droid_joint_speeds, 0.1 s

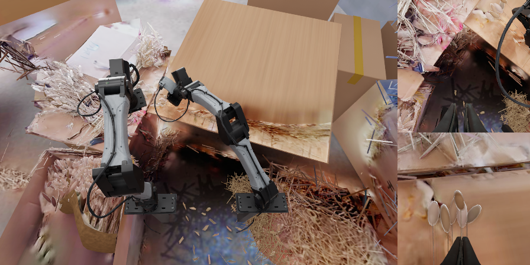R joints 35 147 128 -30 -14 -26, 508 175 564, 38 57 -73, 89 -44 12, 2. L joints 7 82 93 -78 0 -13, 305 270 767, 39 5 -92, 32 -94 9, 9. Camera -177 44 1455, 47 -1 -88, -1 -100 1

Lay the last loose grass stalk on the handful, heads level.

[0.00, -0.04, -0.03, 0.03, 0.02, 0.01, 1.00, 0.00, 0.00, 0.00, 0.00, 0.00, 0.00, 0.92]
